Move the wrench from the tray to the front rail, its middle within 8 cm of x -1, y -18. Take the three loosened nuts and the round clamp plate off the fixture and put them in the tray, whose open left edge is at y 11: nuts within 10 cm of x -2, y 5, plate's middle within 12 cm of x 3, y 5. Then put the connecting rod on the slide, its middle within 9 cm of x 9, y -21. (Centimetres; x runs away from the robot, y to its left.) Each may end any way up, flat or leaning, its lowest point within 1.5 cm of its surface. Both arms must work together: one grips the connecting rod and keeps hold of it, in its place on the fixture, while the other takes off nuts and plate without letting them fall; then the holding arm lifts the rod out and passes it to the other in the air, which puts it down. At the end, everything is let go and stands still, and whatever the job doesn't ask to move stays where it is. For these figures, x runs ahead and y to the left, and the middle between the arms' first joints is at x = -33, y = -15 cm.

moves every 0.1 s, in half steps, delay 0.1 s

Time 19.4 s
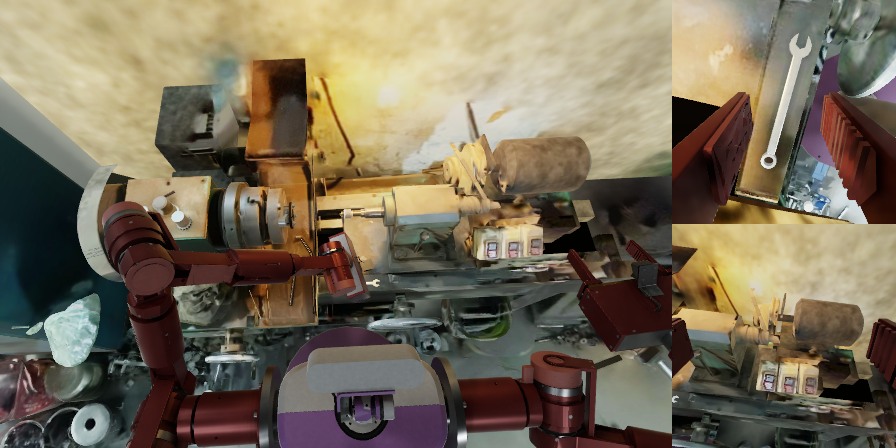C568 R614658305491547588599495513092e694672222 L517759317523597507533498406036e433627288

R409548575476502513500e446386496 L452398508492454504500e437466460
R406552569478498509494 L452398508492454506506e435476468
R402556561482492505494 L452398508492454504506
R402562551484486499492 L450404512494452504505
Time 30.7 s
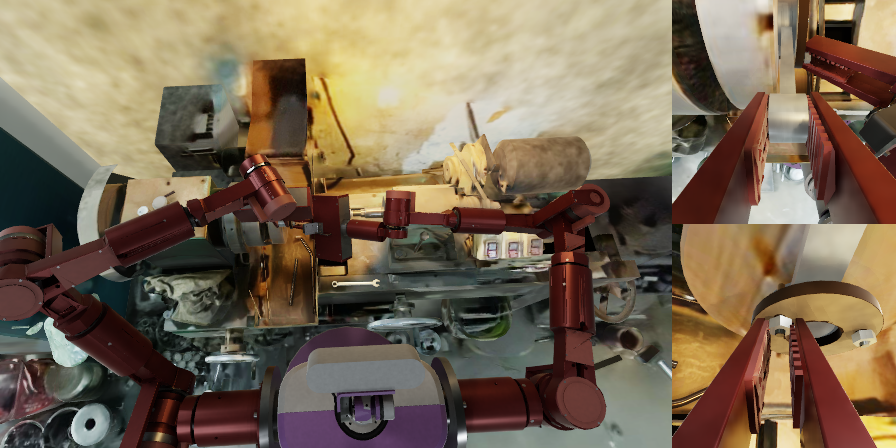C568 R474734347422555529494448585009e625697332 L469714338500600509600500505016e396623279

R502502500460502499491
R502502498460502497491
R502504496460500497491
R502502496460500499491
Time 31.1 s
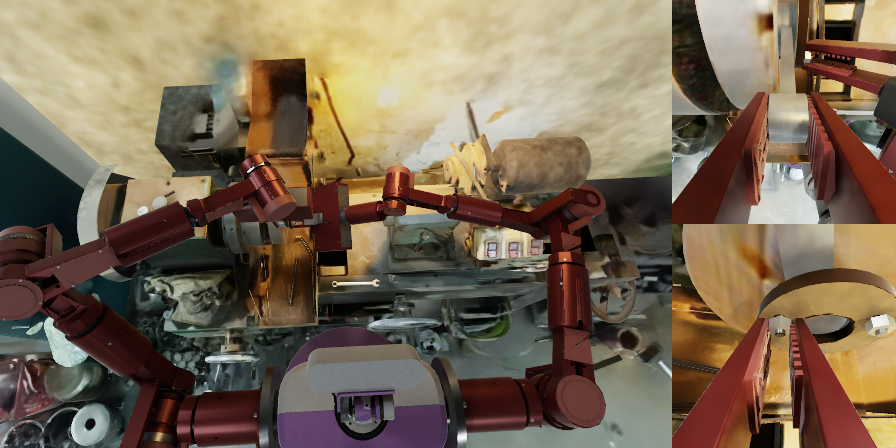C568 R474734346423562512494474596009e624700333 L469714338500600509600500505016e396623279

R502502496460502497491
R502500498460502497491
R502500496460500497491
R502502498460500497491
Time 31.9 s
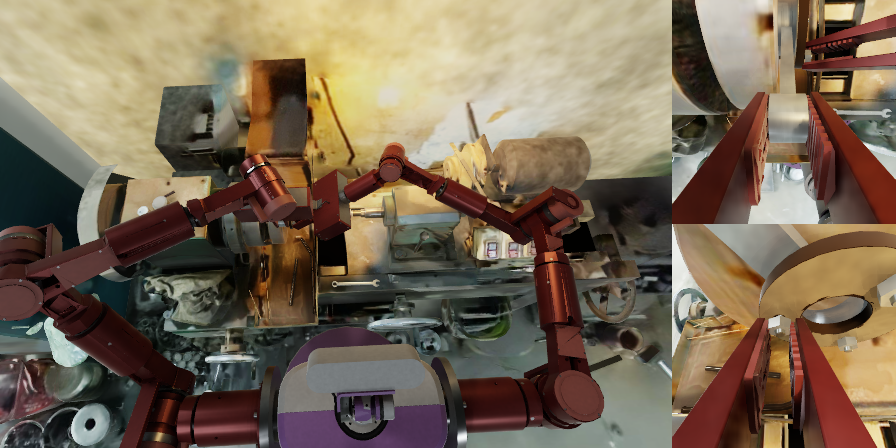C568 R475734345424563485495517598009e618707334 L469714338500600509600500505016e396623279

R502500504540500503491
R502502504540500503491
R504500504540498501491
R504498504540498501491
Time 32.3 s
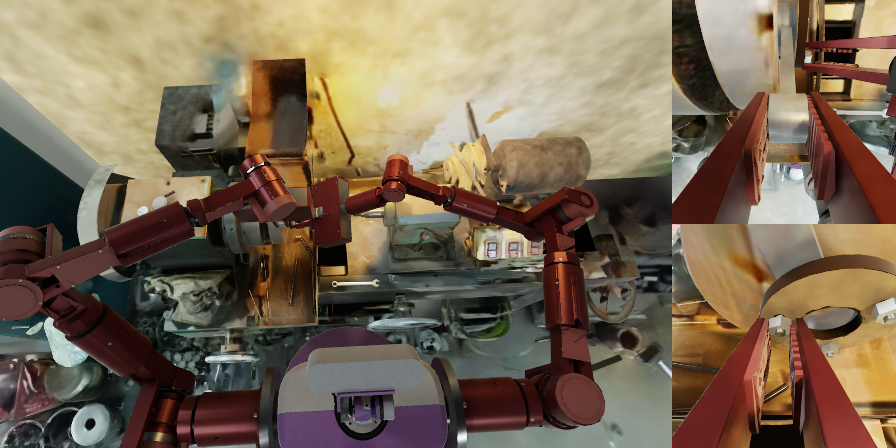C568 R475734346423563504495488599009e623702333 L469714338500600509600500505016e396623279

R502500504540498501491
R502500504540500501491
R502498506540500501491
R502498504540498501491
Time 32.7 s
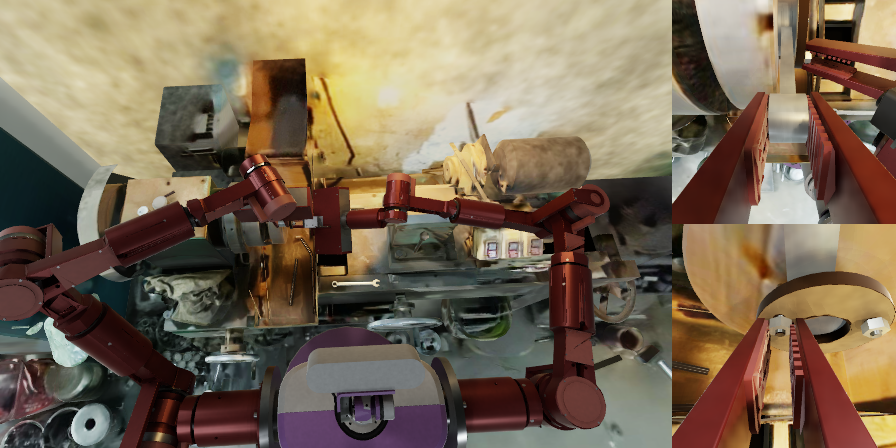C568 R475734346422558522496460592009e625697332 L469714338500600509600500505016e396623279

R502498504540498501491
R502498504540500501491
R502498504540500501491
R502502500506500500491
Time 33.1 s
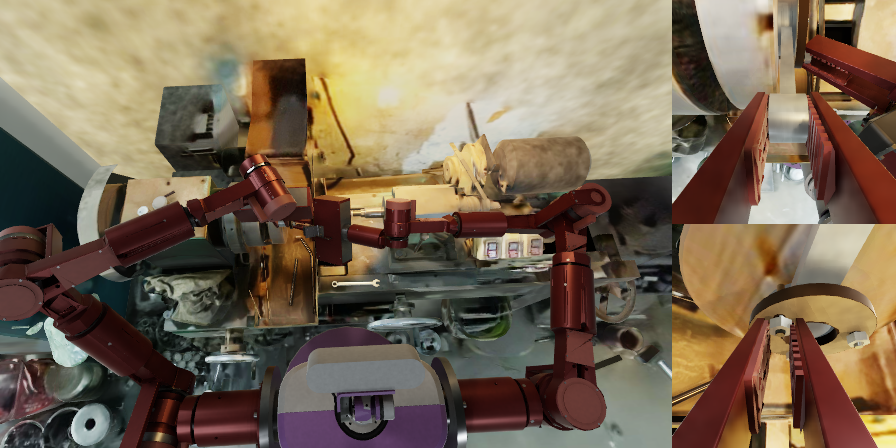C568 R475734347421548537496435576009e626695332 L469714338500600509600500505016e396623279

R502502498472500497491
R502502500462500497491e504478498
R502502498460500497491
R502502498460502497491
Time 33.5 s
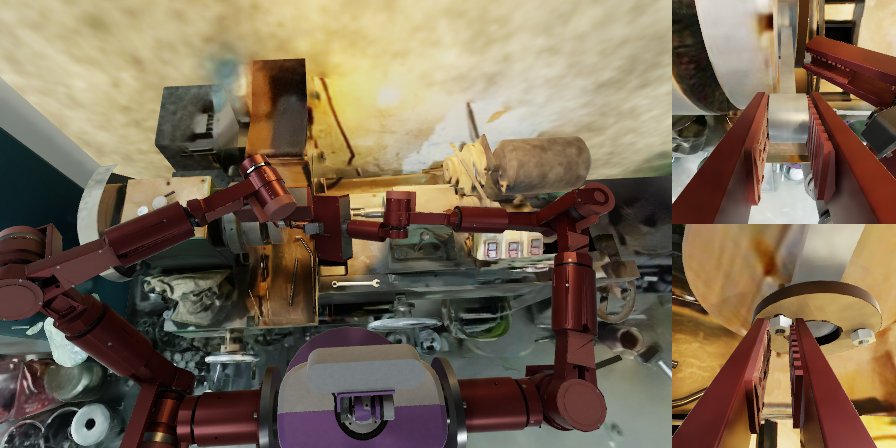C568 R475734347421555528494448585009e626694332 L469714338500600509600500505016e396623279

R502502498460502499491
R504502498460502499491
R502502496460502497491
R502502498460500497491
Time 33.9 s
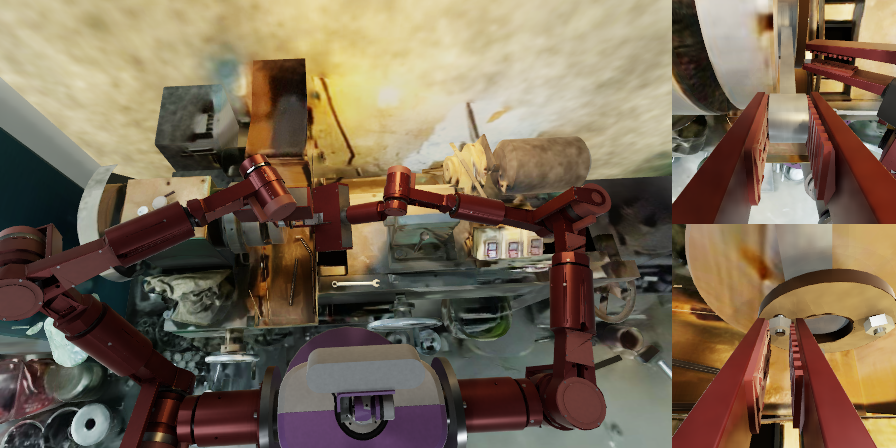C568 R475734346422562512494474596009e625696333 L469714338500600509600500505016e396623279

R502500498460500497491
R502500496460502497491
R502502496460502497491
R502502498460502497491
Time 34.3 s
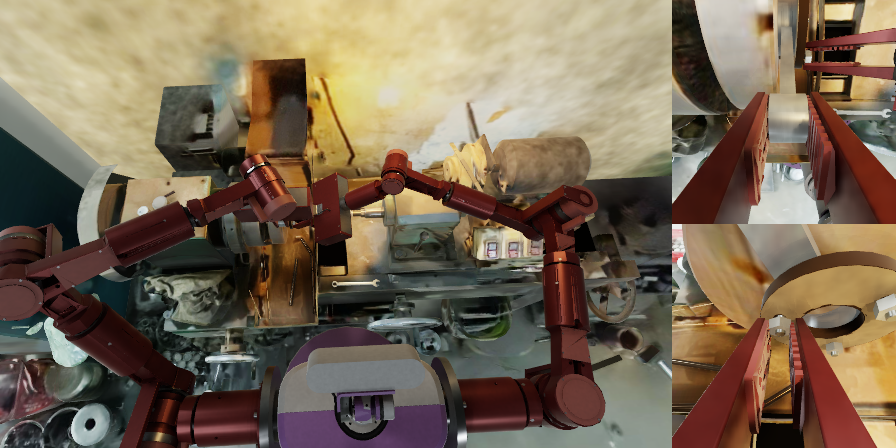C568 R475734346423564493494503600009e621702333 L469714338500600509600500505016e396623279

R502500498460500499491
R502502498478500499491
hold
hold
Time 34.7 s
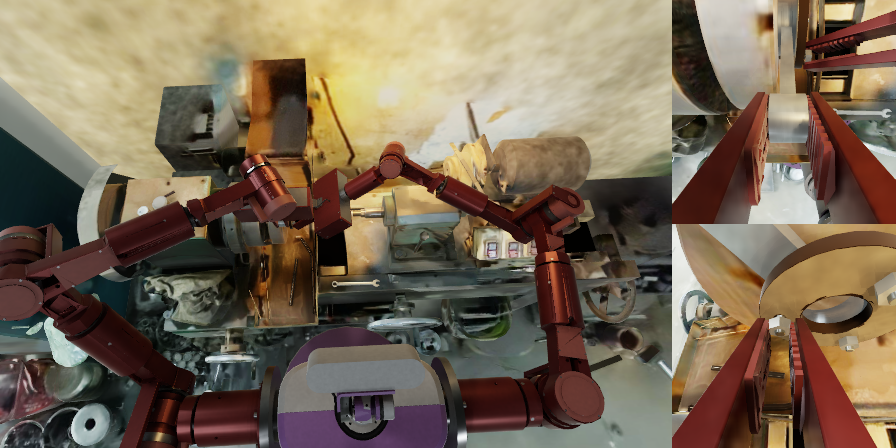C568 R475734345424562480494524597009e617706334 L469714338500600509600500505016e396623279

hold
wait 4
R504500504516500499491
R504500506532500501491
R504500504538500503491
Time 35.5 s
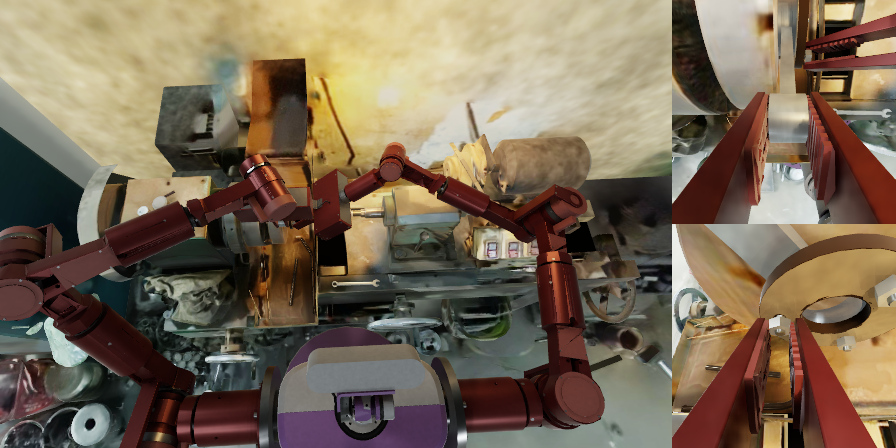C568 R475734345424563485495517598009e619705334 L469714338500600509600500505016e396623279

R504502504540500503491
R504502504540498501491
R504500504540498501491
R502500504540500501491
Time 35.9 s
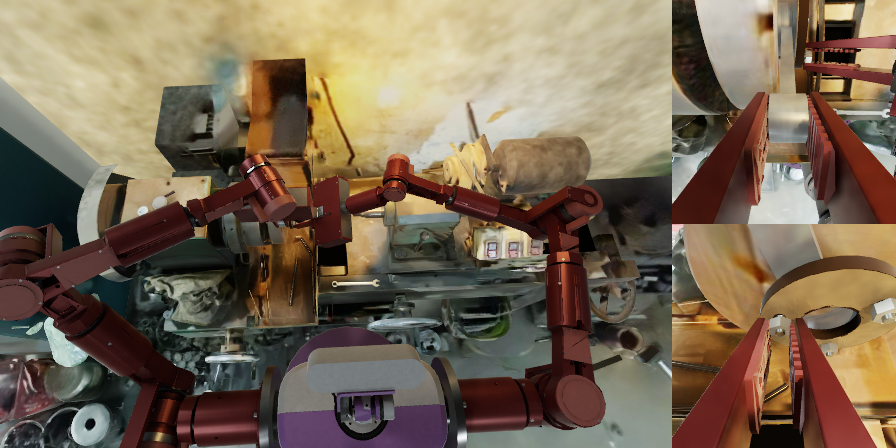C568 R475734346422563503495488599009e623699333 L469714338500600509600500505016e396623279

R502500504540500501491
R504500506540500501491
R504500506540500501491
R502498504540498501491
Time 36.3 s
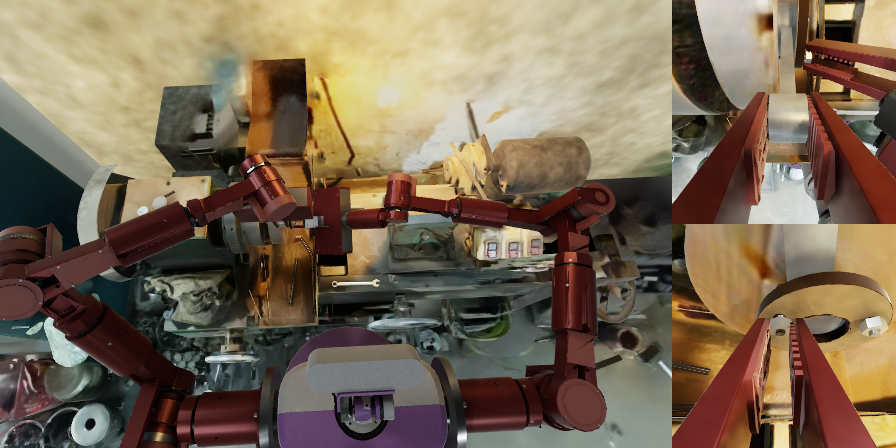C568 R475734346421558522496460592009e626693332 L469714338500600509600500505016e396623279

R502498506540498501491
R504500506540500499491
R502500504540500501491
R502500502508500500491
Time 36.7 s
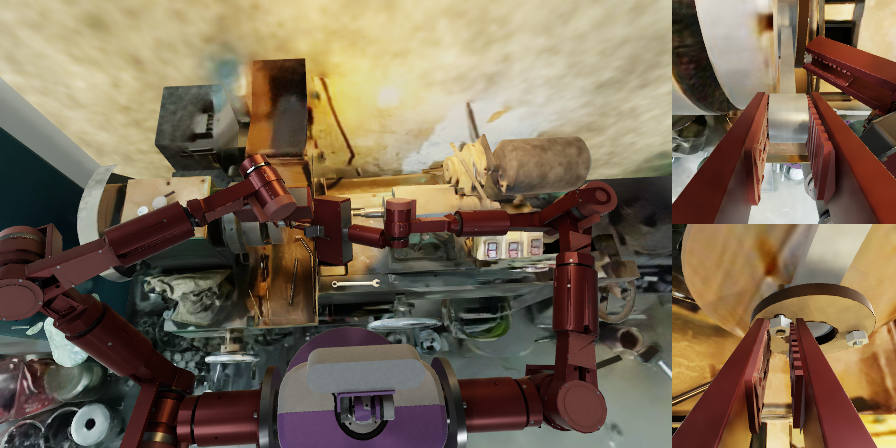C568 R475733347420548537496435576009e626691332 L469714338500600509600500505016e396623279

R504502500476500497491
R502502498466500497491
R502502500466502497491
R504502502466502497491
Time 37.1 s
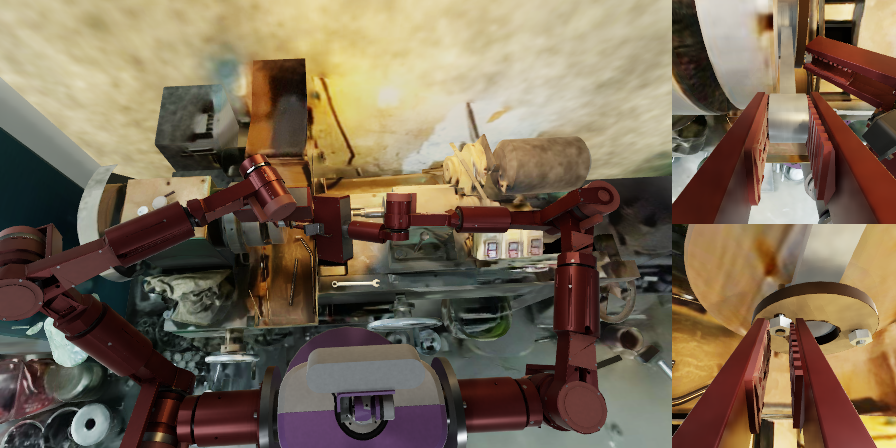C568 R475733347421554530494445583009e626690332 L469714338500600509600500505016e396623279

R504504500464502499491
R504504498464502499491
R504504502464502497491
R502504502478502499491
